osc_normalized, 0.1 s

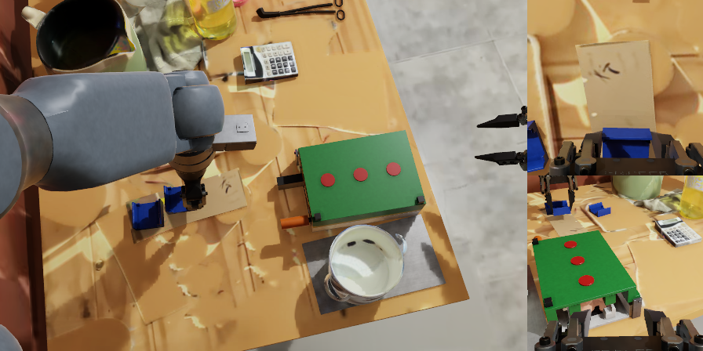R 493 -288 133, 14 84 -53, 99 -17 0, 51. L 430 184 46, -4 17 -98, -98 -18 0, 48. Camera 158 -8 868, 35 8 -93, 3 -100 -7

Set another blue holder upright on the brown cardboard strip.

[0.000, 0.000, 0.000, 0.000, 0.000, 0.000, 0.00, -0.002, 0.000, -0.040, 0.000, 0.000, 0.000, 0.91]
